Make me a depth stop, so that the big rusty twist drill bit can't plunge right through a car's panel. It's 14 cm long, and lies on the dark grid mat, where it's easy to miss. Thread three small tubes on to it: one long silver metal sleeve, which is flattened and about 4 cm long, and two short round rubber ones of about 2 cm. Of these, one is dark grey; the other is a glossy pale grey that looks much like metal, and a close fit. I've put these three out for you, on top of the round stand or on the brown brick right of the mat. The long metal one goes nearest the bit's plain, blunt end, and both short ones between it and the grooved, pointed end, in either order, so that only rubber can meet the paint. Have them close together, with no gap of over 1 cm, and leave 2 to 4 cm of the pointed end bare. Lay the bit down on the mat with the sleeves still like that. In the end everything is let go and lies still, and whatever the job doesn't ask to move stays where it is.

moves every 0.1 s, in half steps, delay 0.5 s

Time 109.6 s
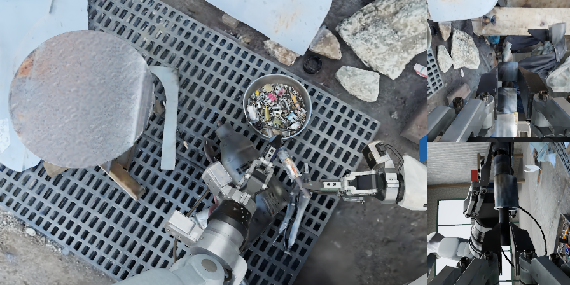C574 R538764306400497501497600499010e686720277 L529764327547524585524404513019e440679234

L500502496
hold
hold
hold
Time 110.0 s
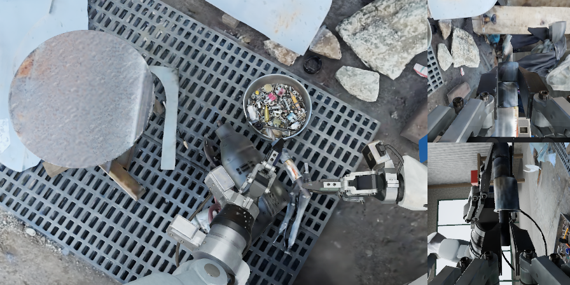C574 R538764306400497501497600499010e686720277 L530764326547524585524404514019e440679234

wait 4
L500500500500500500518
L500500500500500500518
L500500500500500500515
L500500500500500500505
hold
hold
hold
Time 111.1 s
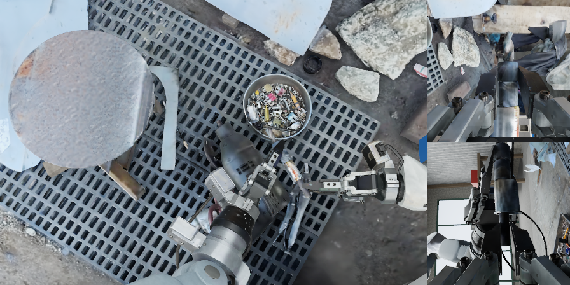C574 R538764306400497501497600499010e686720277 L530764326547524585524404514031e440679233

L495496490
L487490478
L478482459
L470476445
L479486464
R502508504501502494491 L479484464
